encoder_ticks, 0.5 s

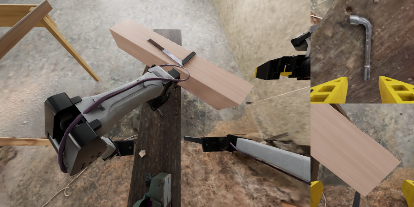R joints -13 77 98 -83 -6 -12, 276 -356 303, 47 0 -89, 1 -100 1, 94. L joints -46 106 83 -69 0 -86, 229 66 88, -3 2 -100, 63 -77 -3, 37. Camera 78 91 565, 32 -4 -95, -3 -100 3
1904,2929,3161,1101,1984,1912,94,1520,3257,2992,1267,2051,1072,37

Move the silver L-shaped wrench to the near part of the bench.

1904,2929,3161,1101,1985,1912,94,1522,3296,2897,1417,2051,1084,37
